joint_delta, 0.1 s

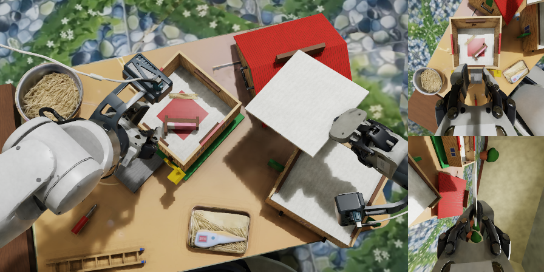R joints -54 11 5 -130 -120 21 3, 346 -229 196, 73 61 -30, 22 20 95, 5. L joints 49 -46 -27 -118 34 11 -59, 395 63 161, 37 -44 -82, -76 -65 0, 29. Camera 164 8 949, 25 -4 -97, -14 -99 0

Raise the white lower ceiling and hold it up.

R500500500500501500499495 L478511512531516349532501
